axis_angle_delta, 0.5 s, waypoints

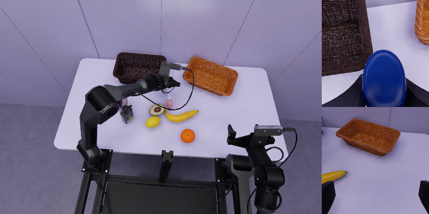R 116 -301 267, 88 5 -48, 8 -100 4, 100. L 401 20 149, 61 -7 -79, -16 -99 -4, 34. Camera -185 19 953, 47 1 -88, 7 -100 2

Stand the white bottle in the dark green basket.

left position: 0.1 -0.2 1.1; rotation: -0.81 -0.59 -0.04 1.5; gripper: 0.0
